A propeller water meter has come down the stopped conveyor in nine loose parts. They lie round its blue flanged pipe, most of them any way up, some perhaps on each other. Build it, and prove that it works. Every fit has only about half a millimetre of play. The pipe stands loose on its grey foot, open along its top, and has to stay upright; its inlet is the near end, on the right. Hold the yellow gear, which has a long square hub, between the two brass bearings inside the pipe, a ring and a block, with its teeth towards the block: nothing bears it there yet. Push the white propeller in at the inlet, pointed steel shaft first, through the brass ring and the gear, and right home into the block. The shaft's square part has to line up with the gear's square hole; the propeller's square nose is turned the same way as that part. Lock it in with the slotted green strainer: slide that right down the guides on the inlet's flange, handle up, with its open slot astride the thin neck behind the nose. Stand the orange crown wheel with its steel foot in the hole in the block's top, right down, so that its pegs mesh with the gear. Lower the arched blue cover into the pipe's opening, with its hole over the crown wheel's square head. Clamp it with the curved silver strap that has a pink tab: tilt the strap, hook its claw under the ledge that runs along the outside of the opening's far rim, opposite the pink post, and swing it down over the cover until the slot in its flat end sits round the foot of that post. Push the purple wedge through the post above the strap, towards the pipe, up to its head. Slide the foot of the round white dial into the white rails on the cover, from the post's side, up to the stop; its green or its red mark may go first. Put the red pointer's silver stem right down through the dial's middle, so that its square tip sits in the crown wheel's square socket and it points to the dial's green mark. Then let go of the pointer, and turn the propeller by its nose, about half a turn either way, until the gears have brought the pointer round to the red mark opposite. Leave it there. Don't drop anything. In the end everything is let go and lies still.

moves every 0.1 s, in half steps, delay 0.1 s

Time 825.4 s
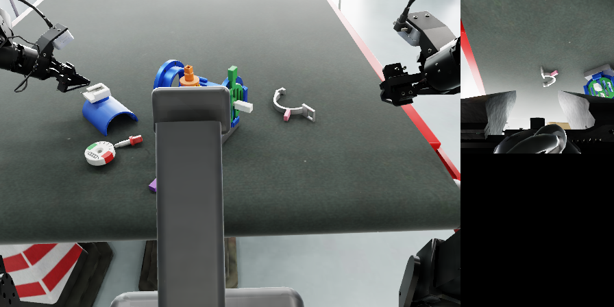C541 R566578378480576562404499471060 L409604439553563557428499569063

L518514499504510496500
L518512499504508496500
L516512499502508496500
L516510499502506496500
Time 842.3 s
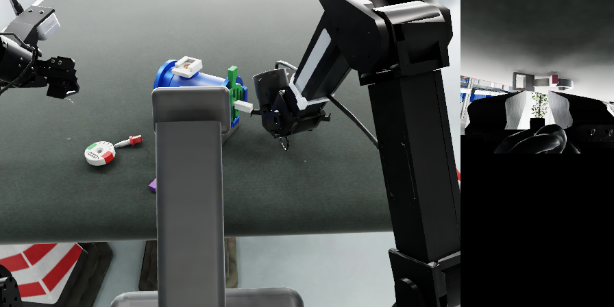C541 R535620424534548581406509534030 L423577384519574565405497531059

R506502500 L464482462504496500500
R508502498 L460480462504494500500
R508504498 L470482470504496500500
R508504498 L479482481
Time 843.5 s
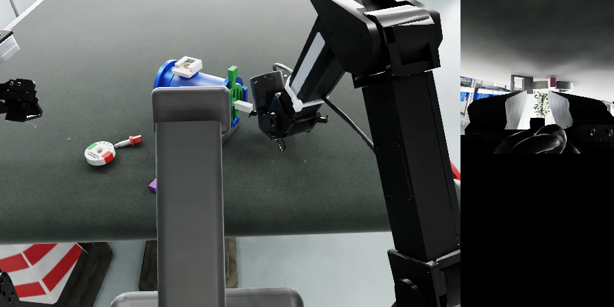C541 R536620425536547580407510536030 L411582372514579560403501523059

L490482507510498501500
L493480510510500503500
L495478510510500503500
L495476510510500503500
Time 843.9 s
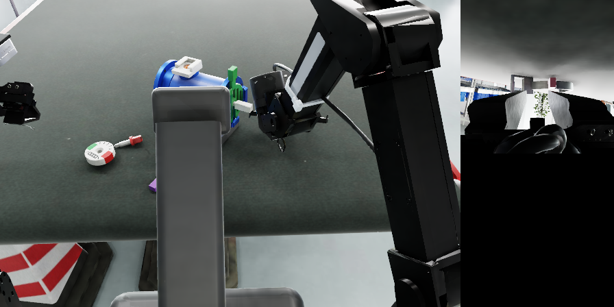C541 R536620425536547580407510536030 L411583372514579560403501523059

L495476510510500501500
L495476510510500501500
L496480508510500501500
L498488506506500500500
L500494502
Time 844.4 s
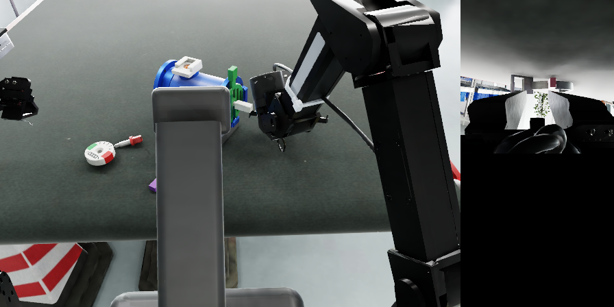C541 R536620425536547580407510536030 L410580373514576563403499522059

hold
hold
R487508509
R477516521
R477518523
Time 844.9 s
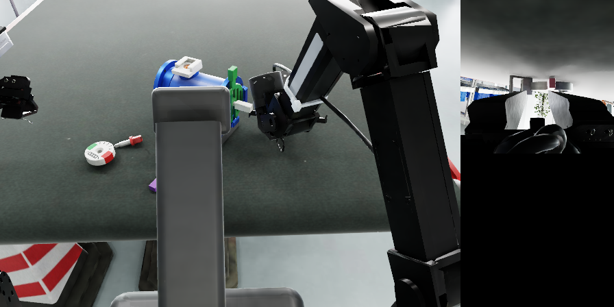C541 R534622427537547581407509537030 L410580373514576563403499523059

R481516519
R491516516
R499512514
R503508512
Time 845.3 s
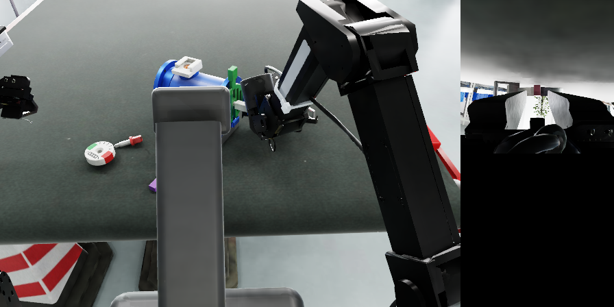C541 R532624430536547580407509536030 L410580373514576563403499523059

R503506510
R500504506498498500470
R496502502498496500470
R496502502498496500484
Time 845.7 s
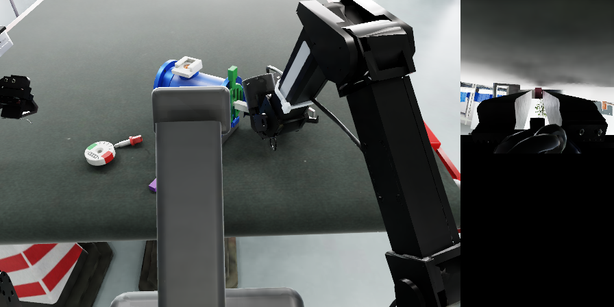C541 R533625431537547580408510537009 L410580373514576563403499523059

R496502502498498500492
R496502500498498500492
R496502500498498500492
R500492496
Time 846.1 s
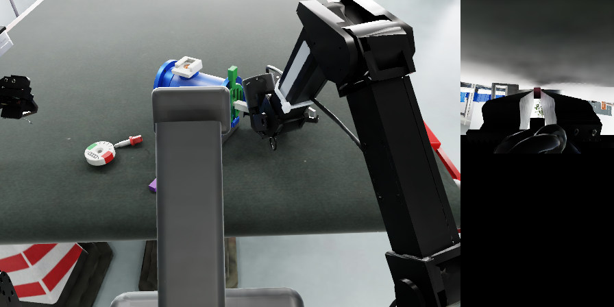C541 R533625431537547580408510537009 L410580373514576563403499523059

R504480494
R509478488
R513478489
R513480491
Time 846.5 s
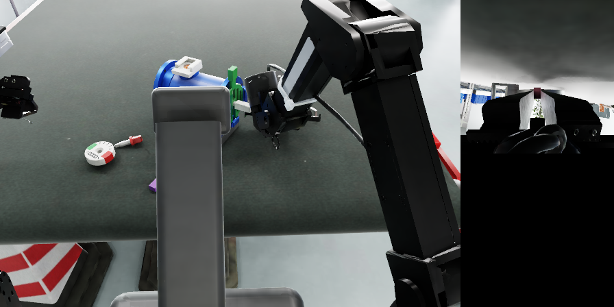C541 R534624429536549579407511535009 L410580373514576563403499523059

R512480495
R512478497
R512478497506500500492
R508478496506500500492
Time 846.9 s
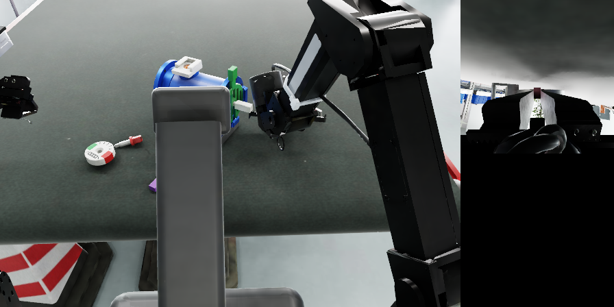C541 R537623427536549579407511535009 L410580373514576563403499523059

R504480500506502500492
R502482504506502502492
R502484504506502502492
R500484504
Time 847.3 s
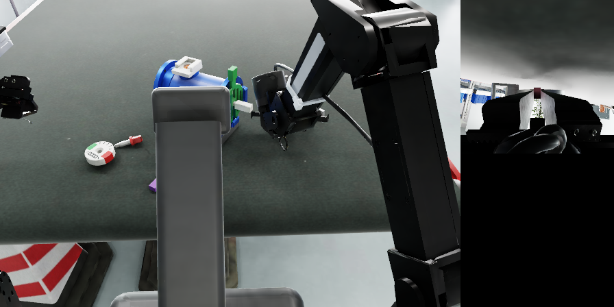C541 R537622426536549579407511535009 L410580373514576563403499523059

R500484504
R500484504506502500492
R502488504
R502492502
R502496500
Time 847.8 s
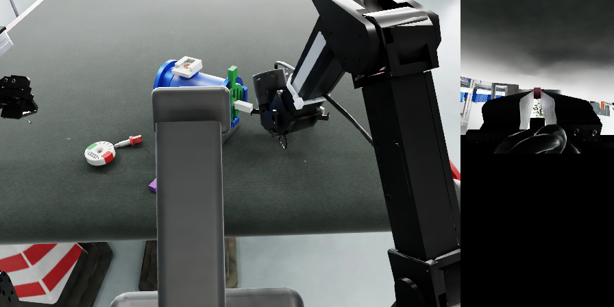C541 R537621427536548580407510535009 L410580373514576563403499523059

hold
hold
hold
R504474498497506510492
R508448498497514520492
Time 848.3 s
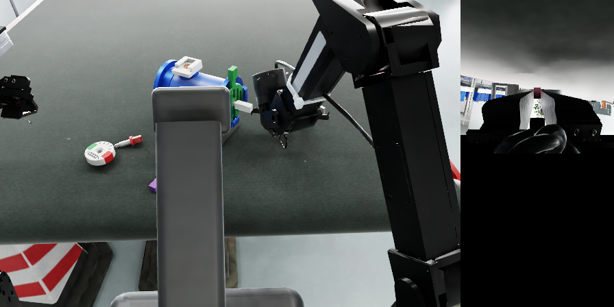C541 R538617427537549579408508538009 L410580373514576563403499523059

R506428498494520530492
R504432494492522536492
R499444488488522537492
R495452486488522537492
